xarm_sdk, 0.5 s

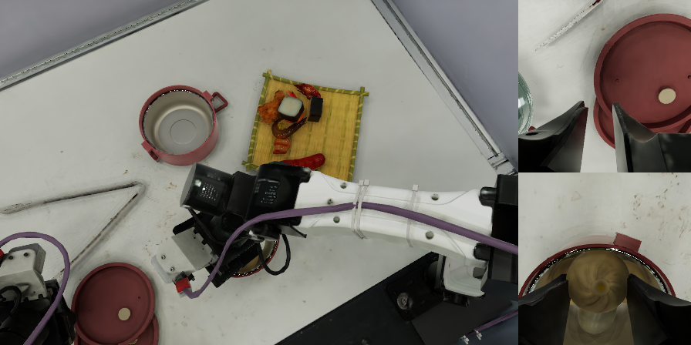R 239 23 92, -9 56 -83, 98 18 1, 49. L 263 300 81, 40 -13 -90, -30 -96 1, 24. Camera 158 2 775, 23 -14 -96, -48 -88 1
right.set_servo_cartesian([238.7, 22.6, 91.9, 179.2, -34.4, 100.8])
right.set_gripper_position(476)
left.set_servo_cartesian([263.5, 300.4, 80.7, 179.4, -25.2, -17.0])
left.set_gripper_position(231)

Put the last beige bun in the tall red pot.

right.set_servo_cartesian([239.0, 21.1, 63.8, 180.9, -33.0, 99.7])
right.set_gripper_position(614)
left.set_servo_cartesian([263.2, 300.3, 80.6, 179.4, -25.2, -16.9])
left.set_gripper_position(228)
